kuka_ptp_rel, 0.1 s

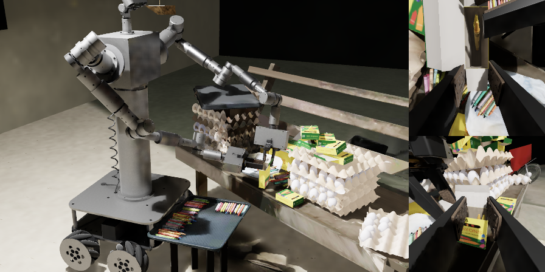R joints 139 -121 -132 -34 -72 50 121, 581 32 116, 98 15 -13, 13 -98 -15, 27. L joints 20 99 -40 -29 -75 67 61, 602 94 103, -4 -26 -96, -99 13 1, 28. Camera 940 -1675 884, -32 88 -34, 94 35 0

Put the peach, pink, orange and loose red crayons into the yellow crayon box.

R: PTP_REL {A1 -3.24, A2 0.91, A3 -0.18, A4 -4.42, A5 0.05, A6 0.35, A7 -2.16}
R: GRIP(25.4)
L: GRIP(24.5)
